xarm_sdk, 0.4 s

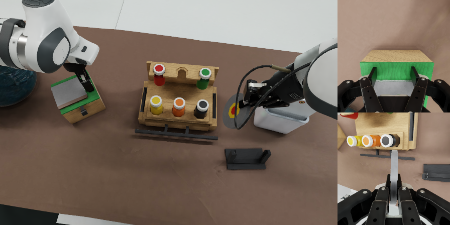R 464 -147 278, 5 43 -90, 2 -90 -43, 10. L 576 366 99, 0 1 -100, -81 -59 0, 66. Camera 181 24 777, 42 4 -91, 13 -99 1
right.set_servo_cartesian([464.1, -147.0, 277.7, -154.8, -3.0, 0.0])
right.set_gripper_position(102)
left.set_servo_cartesian([575.8, 366.0, 98.9, -179.9, 0.3, -53.6])
left.set_gripper_position(640)

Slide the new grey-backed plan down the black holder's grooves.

right.set_gripper_position(0)
left.set_servo_cartesian([549.2, 394.7, 100.0, -180.0, 0.2, -54.0])
left.set_gripper_position(636)
